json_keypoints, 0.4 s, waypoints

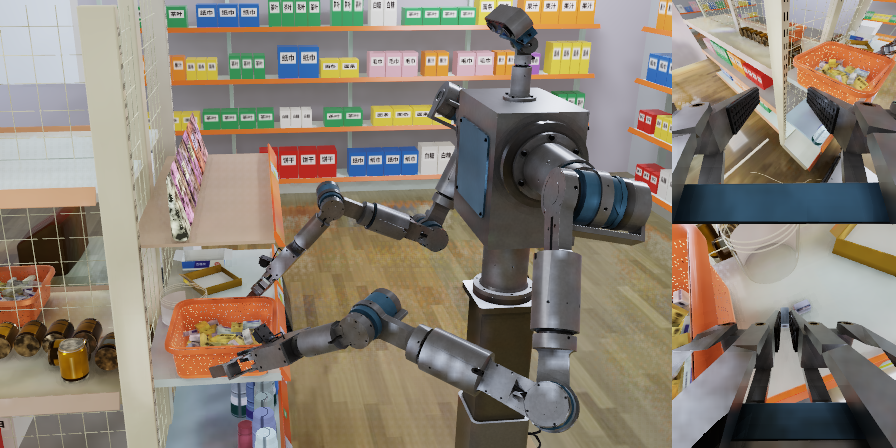R 581 -266 36, 63 -12 -76, -34 -93 -13, 11. L 602 212 148, 61 -61 -50, -71 -71 0, 63. Base. Camera 525 1461 886, -10 -93 -34, -99 10 0
{"right": {"points": [505.5, -251.4, 128.2, 586.7, -252.1, 38.5, 576.2, -280.8, 34.5]}, "left": {"points": [527.9, 285.9, 208.2, 572.2, 183.1, 148.3, 630.8, 241.5, 148.6]}, "base": [0.0, 0.0, 0.000]}

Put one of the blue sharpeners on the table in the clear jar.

{"right": {"points": [500.4, -252.6, 164.4, 580.7, -255.9, 74.4, 571.8, -280.1, 71.1]}, "left": {"points": [527.9, 285.8, 208.4, 572.5, 183.4, 148.3, 630.5, 241.3, 148.6]}, "base": [-0.2, -0.3, 0.001]}
